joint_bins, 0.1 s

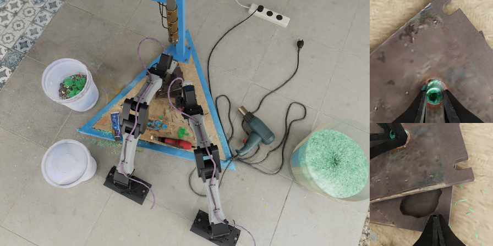R joints 38 155 126 -19 -9 13, 507 202 22, 43 54 -73, 55 -79 -26, 0. L joints 7 141 113 -39 1 3, 561 301 33, 39 3 -92, 8 -100 0, 15. Camera 77 -31 1291, 23 11 -97, 44 -90 0

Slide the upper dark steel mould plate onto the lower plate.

128 127 130 125 128 128 0 128 128 128 128 129 129 0
